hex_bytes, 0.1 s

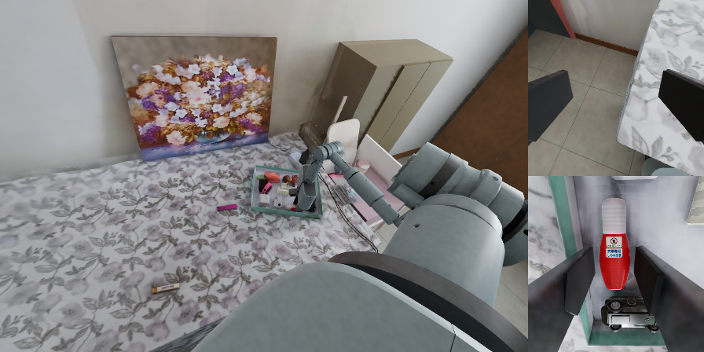R 269 840 607, 0 100 0, 5 0 100, 40. L -609 753 -37, -50 73 47, 68 0 73, 88. Base. Head -48 52. Camera 862, 11 74 67, 99 -15 0

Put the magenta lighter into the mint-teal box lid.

80080080080080080081F80080080080080080002F800800800800800
